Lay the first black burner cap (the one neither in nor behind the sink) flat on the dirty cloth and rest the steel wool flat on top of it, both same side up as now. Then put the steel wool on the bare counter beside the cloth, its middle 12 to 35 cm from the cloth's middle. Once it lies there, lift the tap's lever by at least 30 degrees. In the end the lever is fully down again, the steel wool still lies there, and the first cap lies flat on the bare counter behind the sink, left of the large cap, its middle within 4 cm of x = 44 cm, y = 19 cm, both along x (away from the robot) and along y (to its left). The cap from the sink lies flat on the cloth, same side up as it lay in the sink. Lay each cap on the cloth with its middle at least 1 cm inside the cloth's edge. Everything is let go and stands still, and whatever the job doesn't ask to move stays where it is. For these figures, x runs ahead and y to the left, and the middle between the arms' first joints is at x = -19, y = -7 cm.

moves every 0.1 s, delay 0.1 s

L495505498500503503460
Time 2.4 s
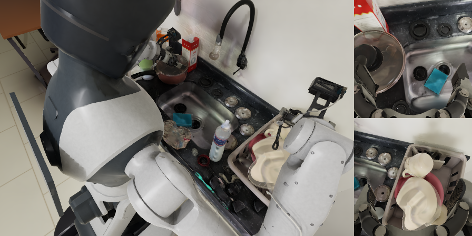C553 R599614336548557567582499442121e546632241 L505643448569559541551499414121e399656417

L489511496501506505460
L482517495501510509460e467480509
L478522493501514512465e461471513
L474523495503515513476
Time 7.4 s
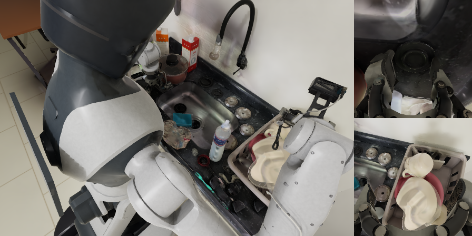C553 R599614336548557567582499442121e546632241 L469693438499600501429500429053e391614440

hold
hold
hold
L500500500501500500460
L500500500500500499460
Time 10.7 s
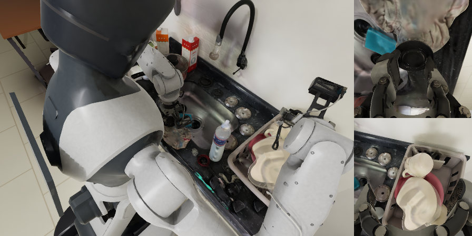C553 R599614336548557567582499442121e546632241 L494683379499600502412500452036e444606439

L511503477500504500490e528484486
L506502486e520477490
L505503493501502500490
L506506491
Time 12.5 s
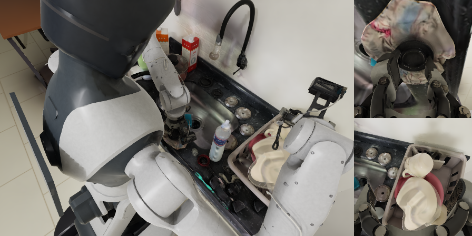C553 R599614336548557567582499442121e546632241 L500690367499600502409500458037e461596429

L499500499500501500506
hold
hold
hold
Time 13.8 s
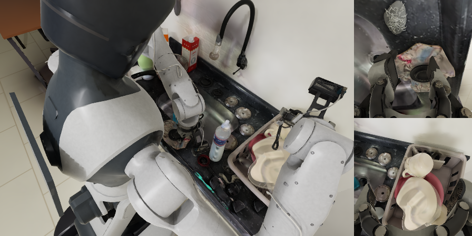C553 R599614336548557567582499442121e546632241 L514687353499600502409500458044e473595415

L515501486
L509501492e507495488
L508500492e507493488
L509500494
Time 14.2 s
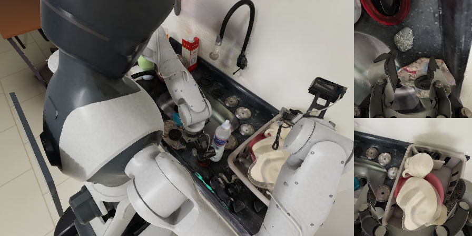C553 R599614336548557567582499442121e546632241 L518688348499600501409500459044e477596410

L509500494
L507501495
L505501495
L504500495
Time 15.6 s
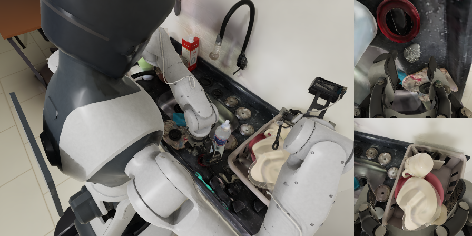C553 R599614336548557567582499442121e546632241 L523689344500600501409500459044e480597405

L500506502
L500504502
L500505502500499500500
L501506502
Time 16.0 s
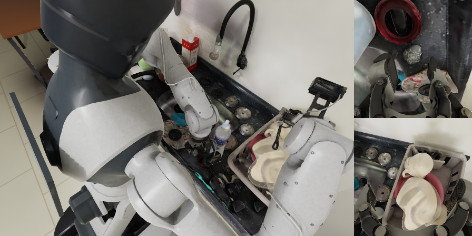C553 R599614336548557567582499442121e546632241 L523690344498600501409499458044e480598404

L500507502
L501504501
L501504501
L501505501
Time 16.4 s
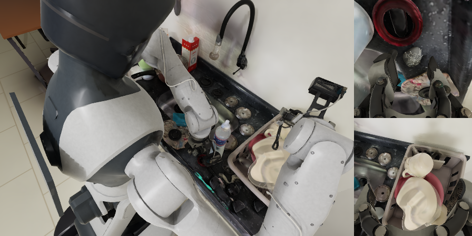C553 R599614336548557567582499442121e546632241 L523692344498600501410499457044e480599404

L500505501
L501504500
L501504500
L501504501
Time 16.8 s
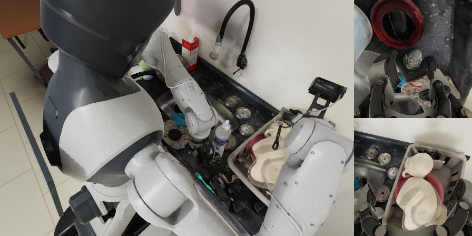C553 R599614336548557567582499442121e546632241 L523694344498600501410499457044e480599404

L500504501
L500500500
hold
L500499500
hold
L500500500500500500460
L500500500500500500460
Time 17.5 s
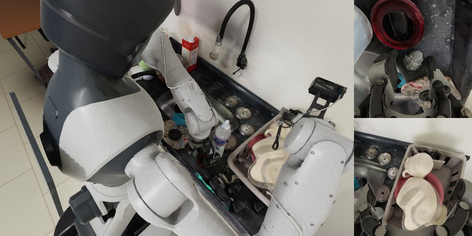C553 R599614336548557567582499442121e546632241 L523694344499600501410499457037e480599404

L499500500500500500470
L499500500500500500482
L500500500500500500482
L500500501500500500482
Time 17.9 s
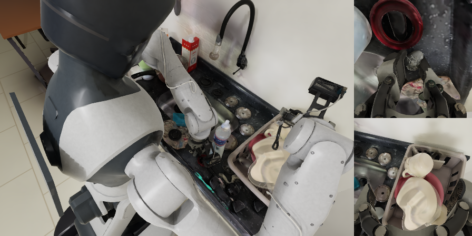C553 R599614336548557567582499442121e546632241 L523694344499600501410499457019e480599404

L498490503
L497480504
L489479512
L480484519
L476491523
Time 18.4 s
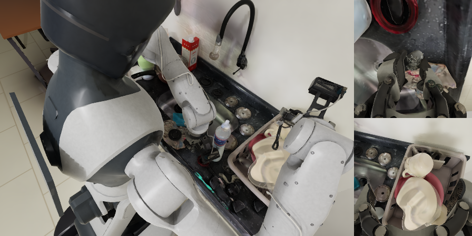C553 R599614336548557567582499442121e546632241 L520688348499600501410499457019e477595409

L476496522
L478499522
L479500521
L482501518
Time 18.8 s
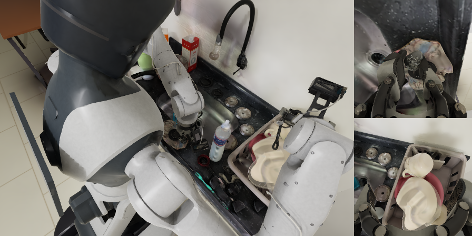C553 R599614336548557567582499442121e546632241 L510686357498600501410499457019e471592418

L484501516
L490501510
L492502508
L492503508
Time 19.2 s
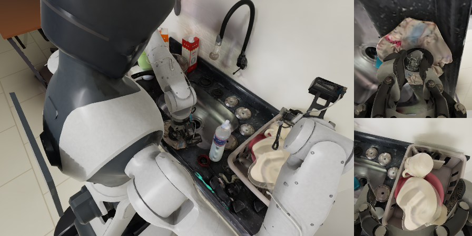C553 R599614336548557567582499442121e546632241 L504686362498600501410499457019e466591424

L492503508
L494503506
L496504505
L496504504
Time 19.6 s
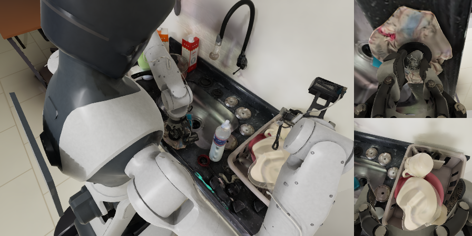C553 R599614336548557567582499442121e546632241 L502687365498600501410499457019e463590426

L496503503
L497504502
L498506502
L497506502
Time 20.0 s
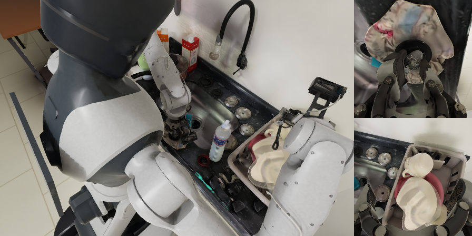C553 R599614336548557567582499442121e546632241 L501689366499600501410499457019e462591427

L498503501
hold
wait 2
L500500500500500500514
L500500500500500500511
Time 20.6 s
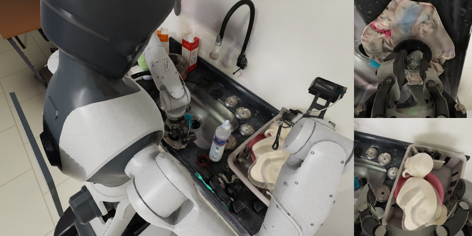C553 R599614336548557567582499442121e546632241 L500690366498600501410499457019e462591427

L500500500500500500508
hold
hold
hold
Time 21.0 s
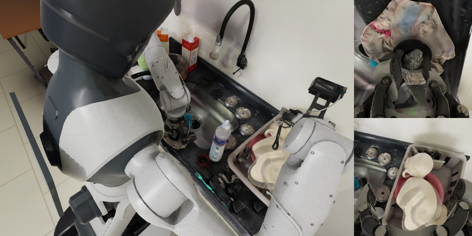C553 R599614336548557567582499442121e546632241 L500690366498600501410499457029e462591427

L500495500
L500490500
L500488500
L500489500
L500493500
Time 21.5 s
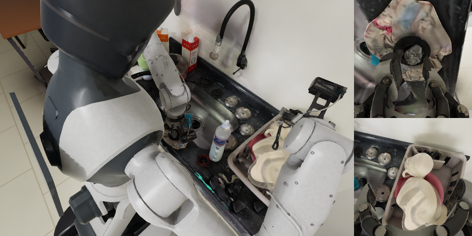C553 R599614336548557567582499442121e546632241 L500687366498600501410499457029e461590428

L501497500
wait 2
L500502500
L500504500
L500506500
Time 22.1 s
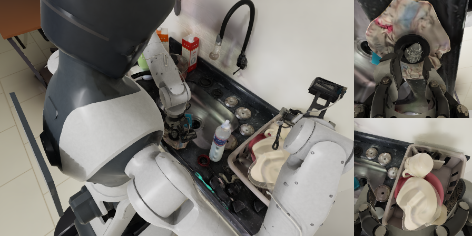C553 R599614336548557567582499442121e546632241 L500686366499600501410499457029e461589428

L500505500
L500505500
L501506500
L500507500
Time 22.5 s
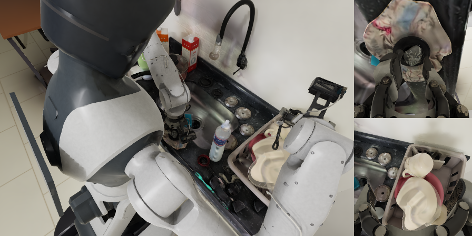C553 R599614336548557567582499442121e546632241 L500688366499600501409499457029e462590427

L500504500
L500504501
L501504501
L500505500
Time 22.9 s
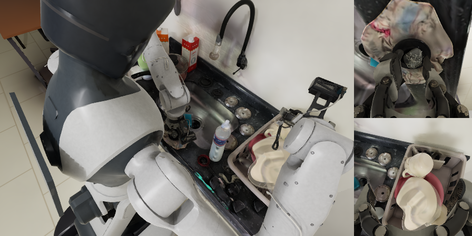C553 R599614336548557567582499442121e546632241 L500689366499600501410499457029e462591427

L501504500
L501504500
L501505500
L500500500
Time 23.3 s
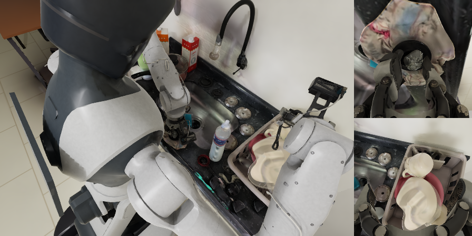C553 R599614336548557567582499442121e546632241 L500690366499600501410499457029e462592427

L500500500
L500499500
hold
L500500500500500500471
L500500500500500500471
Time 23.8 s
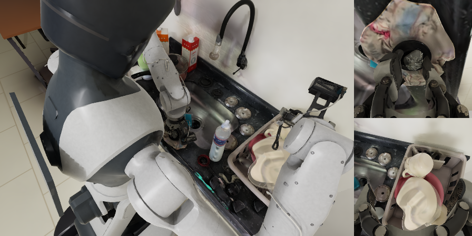C553 R599614336548557567582499442121e546632241 L500690366499600501410499457024e462592427

L500500500500500500482
L500500500500500500482
L500500500500500500482
L497491504
L495482507
L489484517500498499490
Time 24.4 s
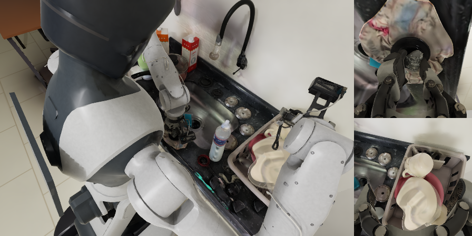C553 R599614336548557567582499442121e546632241 L499688367498600501410499457019e461590428

L482491525500497499490
L484496521
L484498521500496500490
L481500525500493500490
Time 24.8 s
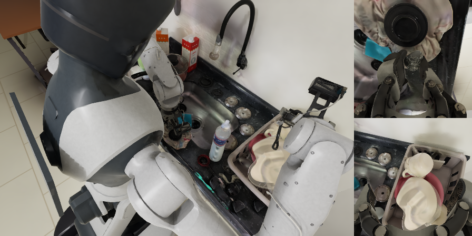C553 R599614336548557567582499442121e546632241 L493685375499600501411499454019e451587434

L486500519500494500490e477504513
L486500517500494500490e476505512
L483500521500492500490
L481501524500490500490
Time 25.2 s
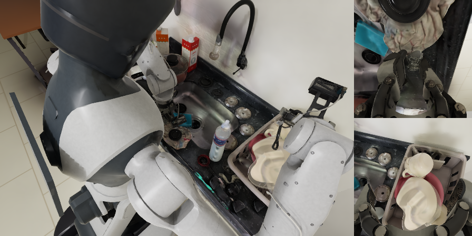C553 R599614336548557567582499442121e546632241 L487685384499600501416499446019e440588440

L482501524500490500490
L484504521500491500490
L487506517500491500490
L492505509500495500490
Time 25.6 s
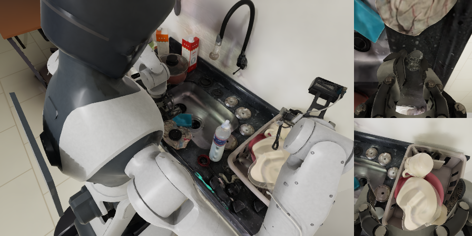C553 R599614336548557567582499442121e546632241 L480686393499600501424499435011e429588443

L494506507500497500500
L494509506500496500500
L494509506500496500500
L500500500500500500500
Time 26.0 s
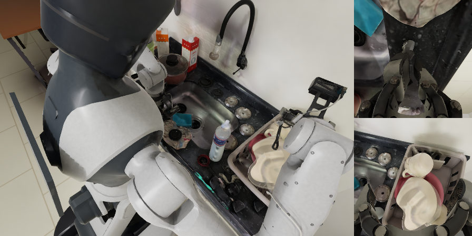C553 R599614336548557567582499442121e546632241 L477688397499600501428500430000e424589444

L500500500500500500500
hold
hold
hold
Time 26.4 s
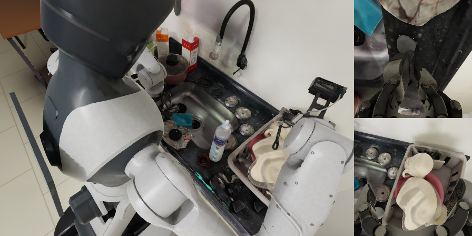C553 R599614336548557567582499442121e546632241 L477689397499600501429500430000e424590444

hold
L502502500500500500538
L504503499500499500538
L506503499500499500528
L506502499500499500508
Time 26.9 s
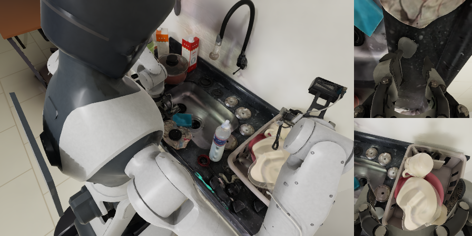C553 R599614336548557567582499442121e546632241 L478690397499600501429500429033e425590444

L506502499
L506503498500499500500
L506503498
L506502498
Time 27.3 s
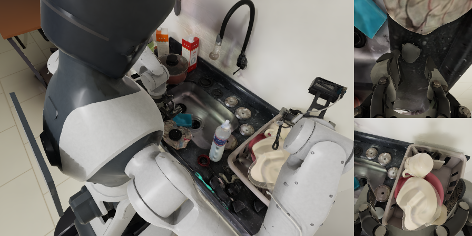C553 R599614336548557567582499442121e546632241 L480691396499600501430500429037e428591444

L506502499
L504504499
L502505499
L502505500
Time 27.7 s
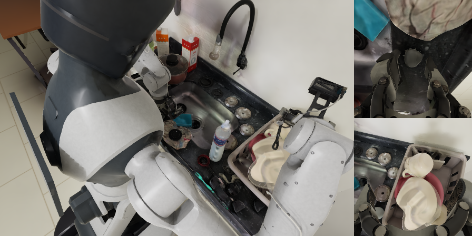C553 R599614336548557567582499442121e546632241 L482692396499600501430500428037e430591443

L501504500
L500504500
L500504500
L501504500
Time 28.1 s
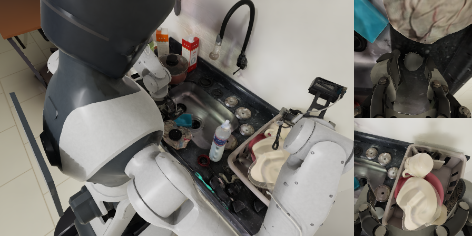C553 R599614336548557567582499442121e546632241 L482694396499600501430500428037e431592443

L500500500
hold
L500499500
hold
L500499500500500500475
L500500500500500500475
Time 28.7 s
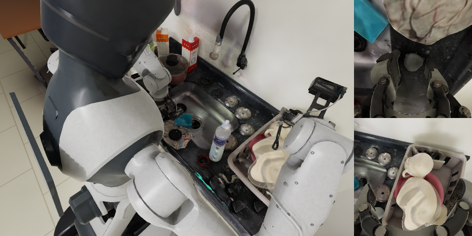C553 R599614336548557567582499442121e546632241 L482694396499600501430500428032e431592443

L499500500500500500485
L499500500500500500494
L500500500500500500494
L501500500500500500494
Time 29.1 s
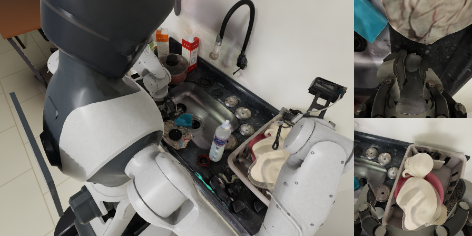C553 R599614336548557567582499442121e546632241 L482694396499600501430500428019e430592444

L500500500500500500504
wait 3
L496495503
L491491506
L489494506
L490499504
L492501504
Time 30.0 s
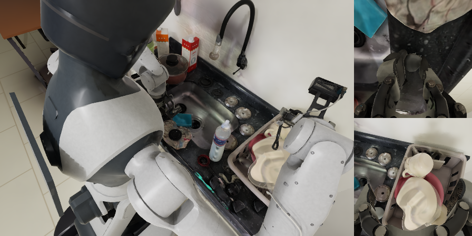C553 R599614336548557567582499442121e546632241 L479692398499600501430500428019e426591444

L493501503
L495500502
L497502501
L497504501
